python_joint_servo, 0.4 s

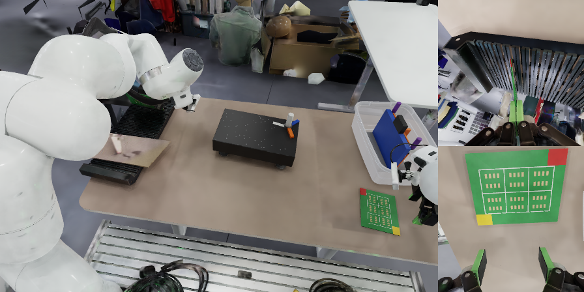R joints 9 -25 -17 -159 -14 135 -78, 362 -463 62, 0 -5 -100, 99 -12 0, 75. L joints -23 14 14 -114 49 133 46, 659 410 111, 33 55 -77, -93 6 -36, 3. Camera -113 37 798, 64 11 -76, 17 -99 0
right.servo_j([0.160, -0.442, -0.293, -2.771, -0.248, 2.348, -1.353])
right.gripper.move(0.075)
left.servo_j([-0.400, 0.247, 0.245, -1.986, 0.858, 2.319, 0.806])
left.gripper.move(0.003)

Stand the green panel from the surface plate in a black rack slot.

left.servo_j([-0.372, 0.406, 0.206, -1.712, 0.643, 2.079, 1.092])
left.gripper.move(0.000)
